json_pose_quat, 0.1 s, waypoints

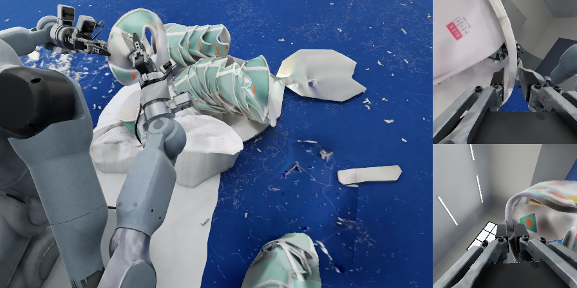R 366 -215 612, 80 47 38, 47 -9 -88, 9. L 350 -135 559, -43 -90 12, -74 42 52, 22. Camera -266 -539 1053, 58 9 -81, 17 -99 1
{"right": {"position": [0.366, -0.215, 0.612], "rotation": [0.646, -0.521, 0.196, -0.522], "gripper": 0.009}, "left": {"position": [0.350, -0.135, 0.559], "rotation": [0.718, 0.494, -0.443, 0.213], "gripper": 0.022}}

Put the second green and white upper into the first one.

{"right": {"position": [0.366, -0.216, 0.611], "rotation": [0.645, -0.521, 0.195, -0.525], "gripper": 0.000}, "left": {"position": [0.350, -0.136, 0.560], "rotation": [0.716, 0.495, -0.444, 0.213], "gripper": 0.000}}
